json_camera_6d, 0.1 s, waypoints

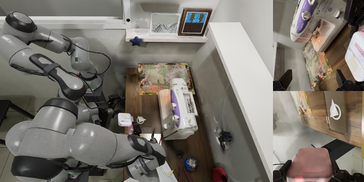R -28 226 909, -28 -54 79, -25 84 48, 81. L -78 78 834, 72 -10 69, -31 84 45, 88. Camera 1064, 0 -50 -86
{"right": {"position": [-0.028, 0.226, 0.909], "rotation": [0.926, 0.059, 0.372, -0.248, 0.839, 0.485], "gripper": 0.081}, "left": {"position": [-0.078, 0.078, 0.834], "rotation": [0.620, 0.538, -0.571, -0.310, 0.836, 0.452], "gripper": 0.088}}

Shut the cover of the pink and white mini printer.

{"right": {"position": [-0.029, 0.225, 0.909], "rotation": [0.926, 0.057, 0.374, -0.247, 0.840, 0.483], "gripper": 0.041}, "left": {"position": [-0.070, 0.073, 0.837], "rotation": [0.637, 0.524, -0.566, -0.264, 0.838, 0.479], "gripper": 0.088}}
